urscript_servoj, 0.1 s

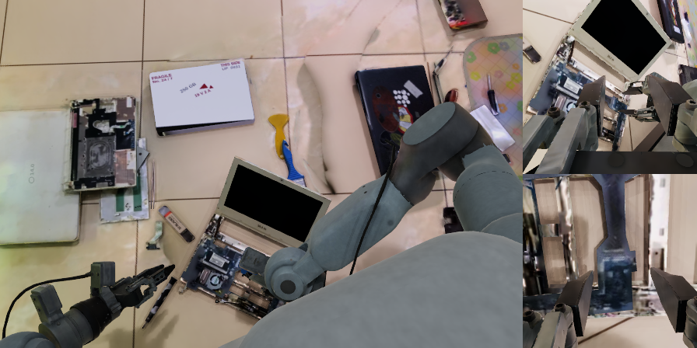R joints -20 69 -87 98 102 -23 58, 162 -4 44, 7 6 -100, 67 -74 0, 51. L joints 106 -19 -27 -109 -77 24 30, 252 195 255, 25 -76 -59, -34 -64 69, 36. Camera 115 44 1202, 24 -11 -96, -39 -92 0
servoj([-0.3567, 1.2003, -1.5106, 1.7171, 1.7859, -0.3978, 1.0174]) # right
rq_move(128) # right
servoj([1.8555, -0.3351, -0.4748, -1.9038, -1.3359, 0.4133, 0.5169]) # left
rq_move(166) # left

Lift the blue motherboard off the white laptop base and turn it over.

servoj([-0.3622, 1.2110, -1.5112, 1.7014, 1.7849, -0.3960, 1.0137]) # right
rq_move(168) # left
